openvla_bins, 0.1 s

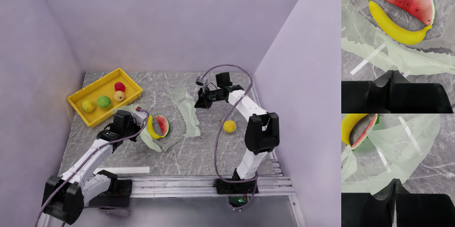R 139 -46 997, -79 12 60, 40 -63 66, 0. L -159 93 934, 43 -11 90, 78 55 -30, 0. Camera 970, 4 -51 -86

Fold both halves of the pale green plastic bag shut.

117 131 125 134 126 125 0 137 124 128 131 130 127 0
